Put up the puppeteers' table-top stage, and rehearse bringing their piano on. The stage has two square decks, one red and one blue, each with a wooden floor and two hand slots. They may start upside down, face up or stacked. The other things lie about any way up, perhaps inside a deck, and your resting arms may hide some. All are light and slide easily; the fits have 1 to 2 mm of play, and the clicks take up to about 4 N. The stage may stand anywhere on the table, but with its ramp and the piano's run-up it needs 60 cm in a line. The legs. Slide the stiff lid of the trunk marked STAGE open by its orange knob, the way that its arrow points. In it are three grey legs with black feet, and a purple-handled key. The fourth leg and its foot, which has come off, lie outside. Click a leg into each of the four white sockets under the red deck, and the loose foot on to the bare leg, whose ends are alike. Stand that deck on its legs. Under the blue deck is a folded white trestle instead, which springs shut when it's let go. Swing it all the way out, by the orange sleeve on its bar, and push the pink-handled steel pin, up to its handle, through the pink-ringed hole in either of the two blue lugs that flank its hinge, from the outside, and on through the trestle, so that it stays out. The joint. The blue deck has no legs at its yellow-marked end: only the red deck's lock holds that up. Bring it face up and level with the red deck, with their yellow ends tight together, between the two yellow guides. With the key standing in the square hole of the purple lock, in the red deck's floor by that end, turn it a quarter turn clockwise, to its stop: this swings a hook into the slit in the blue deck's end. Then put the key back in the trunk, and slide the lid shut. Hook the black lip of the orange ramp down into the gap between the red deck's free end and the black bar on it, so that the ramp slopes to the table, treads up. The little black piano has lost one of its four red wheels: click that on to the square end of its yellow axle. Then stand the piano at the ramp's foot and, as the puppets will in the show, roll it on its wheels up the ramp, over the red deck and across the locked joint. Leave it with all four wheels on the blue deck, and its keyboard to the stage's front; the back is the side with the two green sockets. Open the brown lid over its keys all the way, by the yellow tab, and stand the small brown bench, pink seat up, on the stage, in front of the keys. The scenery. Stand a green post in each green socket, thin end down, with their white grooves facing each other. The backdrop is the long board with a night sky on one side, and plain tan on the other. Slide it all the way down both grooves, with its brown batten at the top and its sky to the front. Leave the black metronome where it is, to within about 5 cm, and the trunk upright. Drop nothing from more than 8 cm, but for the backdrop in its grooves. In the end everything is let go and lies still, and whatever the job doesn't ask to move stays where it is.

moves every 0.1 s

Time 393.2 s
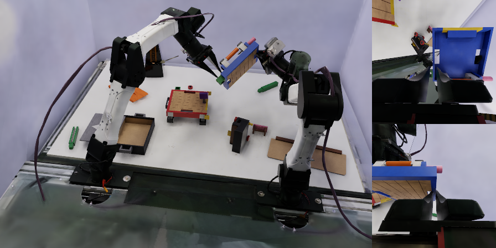C540 R562645521436476574572448546006 L527660507564576490572445542018

R500499500483499510495 L480488504516499502500
R501494500483499511495 L471478508520499501500
R502490501485500511495 L465474512521499500500
R503488503485501511495 L459478514519499501500
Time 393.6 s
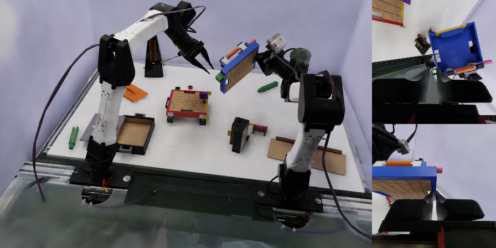C540 R562647520437483576575462554006 L520654505564577499572441537018

R504488503485502511495 L458482514517499502500
R504488503485502511495 L459484512516501503500
R504487502490502508495 L472493508511501504500
R503487502490502508495 L471493506511501505500
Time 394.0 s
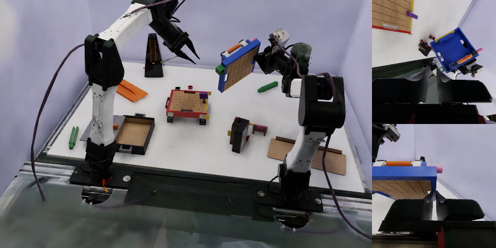C540 R562648520439490578578478559006 L507646508565575512570435530018

R502488501489502509495 L468493505511501505500
R502486501488502510495 L460489506512501505500
R502483501492501508495 L467491506510500505500
R500483500490501509495 L471491505515501505500
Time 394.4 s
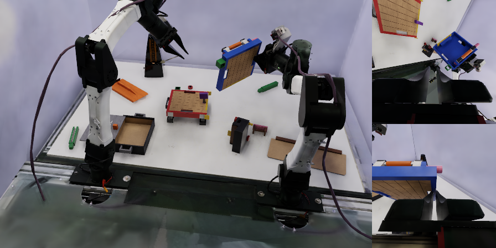C540 R562649520441496580580494559006 L496641509563575520571434524018

R499484499486501511495 L475493505520501506500
R499484498482502513495 L482497506517501505500
R498483497480502515495 L488496510515500504500
R497486496479503516495 L496498516511500502500
